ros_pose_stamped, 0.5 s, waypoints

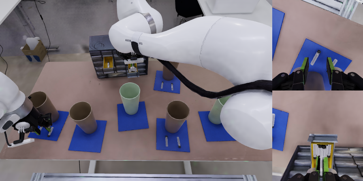R 582 34 159, 10 1 -100, -10 99 0, 8. L 277 420 62, -3 -1 -100, -33 94 0, 36. Camera -2 1 717, 60 2 -80, 0 -100 -2
right_pose: {position: {x: 0.5817, y: 0.0336, z: 0.1595}, orientation: {x: -0.050, y: 0.998, z: 0.003, w: 0.050}}
right_gripper: {position: 0.0076}
left_pose: {position: {x: 0.2769, y: 0.4198, z: 0.0619}, orientation: {x: 0.167, y: -0.986, z: 0.003, w: 0.017}}
left_gripper: {position: 0.0358}

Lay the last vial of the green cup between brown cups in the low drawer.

right_pose: {position: {x: 0.5818, y: 0.0339, z: 0.1254}, orientation: {x: -0.051, y: 0.997, z: 0.003, w: 0.050}}
right_gripper: {position: 0.0000}
left_pose: {position: {x: 0.2747, y: 0.4193, z: 0.0182}, orientation: {x: 0.168, y: -0.986, z: 0.003, w: 0.017}}
